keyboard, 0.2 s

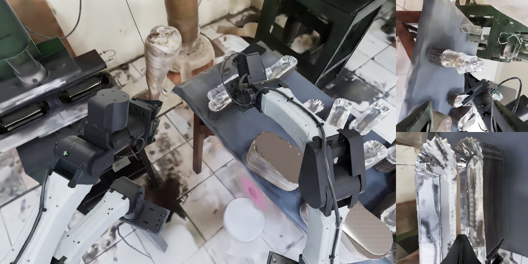R 120 648 554, -16 75 64, 50 62 -61, 0. L -107 521 381, 40 50 77, 23 -86 45, 50. Camera 790, 0 85 53, 100 0 0

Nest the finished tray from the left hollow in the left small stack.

R> d1 f10 w1 x1
